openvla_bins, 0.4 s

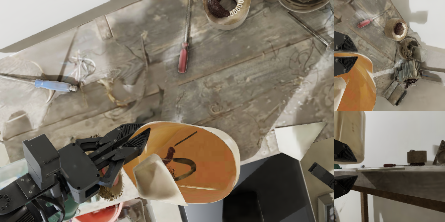R 351 140 799, -80 -58 15, 19 -1 98, 25. L -46 40 624, 74 -45 49, 65 67 -36, 8. Camera 850, -18 5 -98

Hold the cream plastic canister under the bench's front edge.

127 129 128 128 128 128 63 125 86 135 158 95 134 0
